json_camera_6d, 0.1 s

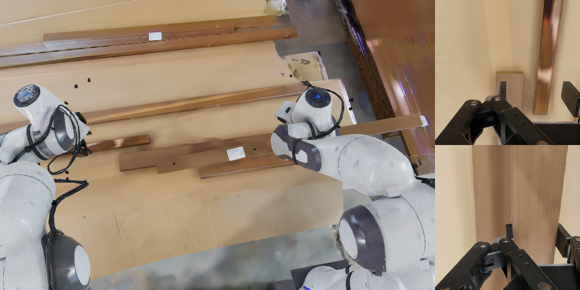R 264 -8 1239, -1 34 94, 19 92 -33, 49. L -430 -7 1153, 8 34 94, -16 -92 35, 64. Camera 1260, 0 -36 -93
{"right": {"position": [0.264, -0.008, 1.239], "rotation": [0.982, -0.176, 0.070, 0.190, 0.925, -0.329], "gripper": 0.049}, "left": {"position": [-0.430, -0.007, 1.153], "rotation": [-0.984, 0.179, 0.023, -0.160, -0.924, 0.347], "gripper": 0.064}}

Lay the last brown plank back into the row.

{"right": {"position": [0.224, -0.019, 1.248], "rotation": [0.988, -0.142, 0.059, 0.154, 0.921, -0.357], "gripper": 0.009}, "left": {"position": [-0.478, -0.022, 1.154], "rotation": [-0.986, 0.167, -0.010, -0.160, -0.924, 0.348], "gripper": 0.064}}
